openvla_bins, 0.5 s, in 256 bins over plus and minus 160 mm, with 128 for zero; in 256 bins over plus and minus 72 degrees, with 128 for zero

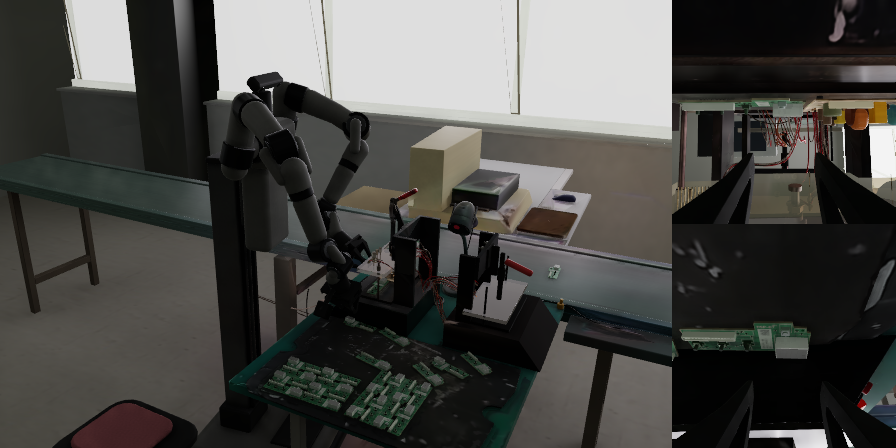R 36 238 1686, 26 72 64, -81 -20 56, 42. L 100 126 1794, 74 65 -19, 49 -32 81, 38. Camera 864, 0 -94 -34

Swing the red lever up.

128 149 144 129 126 127 124 151 148 132 127 127 125 109
